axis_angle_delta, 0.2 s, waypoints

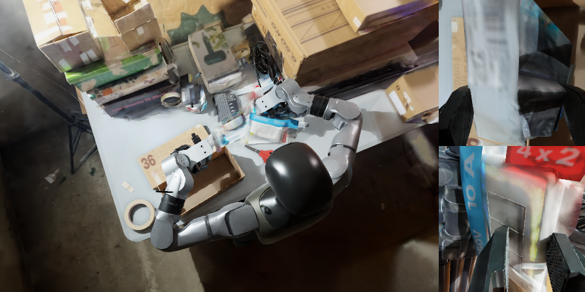R 355 -176 97, 37 -6 -93, 91 23 35, 23. L 233 172 154, 23 -36 -90, -97 -16 -18, 62. Camera 4 187 1072, 25 -10 -96, -39 -92 0

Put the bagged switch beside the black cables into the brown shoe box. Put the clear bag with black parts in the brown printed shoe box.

right position: 0.3 0.2 0.5; rotation: 0.31 -0.94 -0.15 0.8; gripper: 0.0
left position: -1.5 2.0 0.9; rotation: 0.55 -0.83 -0.12 4.3; gripper: 2.1
